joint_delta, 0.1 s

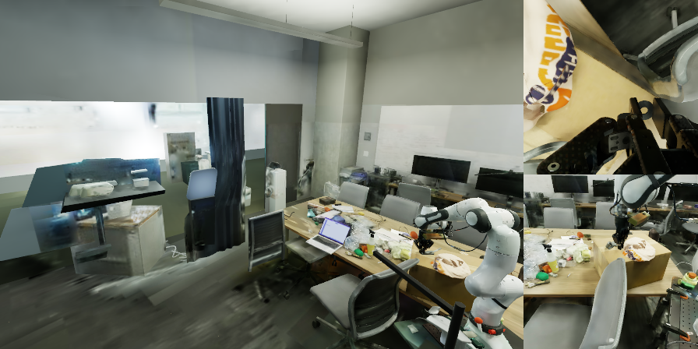R joints -6 3 -2 -126 -1 129 2, 526 -69 223, -3 1 -100, 16 99 0, 19. Camera -878 1262 1215, 96 -12 -26, -12 -99 0

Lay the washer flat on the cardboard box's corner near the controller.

R490567491540504527509481
